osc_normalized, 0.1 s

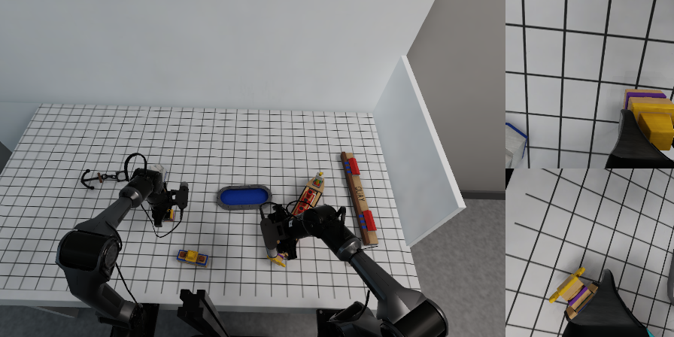R 202 -89 168, 8 45 -89, 93 28 23, 53. L 310 246 63, 2 -3 -100, -100 -7 -2, 31. Camera -101 -35 988, 54 0 -84, 3 -100 2

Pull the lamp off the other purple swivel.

[-0.003, 0.025, 0.008, 0.049, 0.024, -0.044, -0.07, -0.020, -0.084, 0.022, -0.060, -0.007, -0.024, 0.63]
